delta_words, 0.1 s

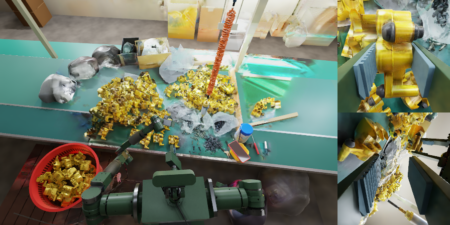R 15 1200 483, -3 25 97, -45 -87 21, 30. L -22 1178 669, 28 89 36, 93 -16 -33, 34. Camera 1305, -1 84 55, 100 1 0

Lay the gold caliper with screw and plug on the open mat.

R down 2 near 1 tipnear 1 ccw 1 close 1 L right 16 down 4 away 1 tipaway 4 cw 7 tipleft 4 close 34
